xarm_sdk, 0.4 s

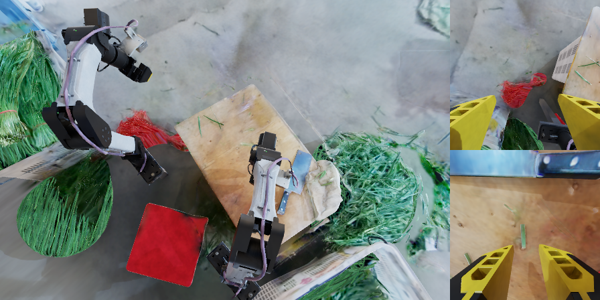R 310 -102 41, 8 -15 -99, -87 -49 1, 38. L 213 478 199, 41 6 -91, 17 -99 1, 93. Camera 105 -113 898, 19 21 -96, 75 -66 0
right.set_servo_cartesian([309.6, -101.9, 40.9, 179.6, -9.8, -60.4])
right.set_gripper_position(339)
left.set_servo_cartesian([213.4, 477.5, 199.1, 179.2, -24.7, 10.1])
left.set_gripper_position(840)

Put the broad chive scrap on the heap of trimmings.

right.set_servo_cartesian([308.6, -104.9, 41.4, 178.9, -10.3, -60.4])
right.set_gripper_position(340)
left.set_servo_cartesian([213.3, 477.4, 199.0, 179.1, -24.7, 10.1])
left.set_gripper_position(850)
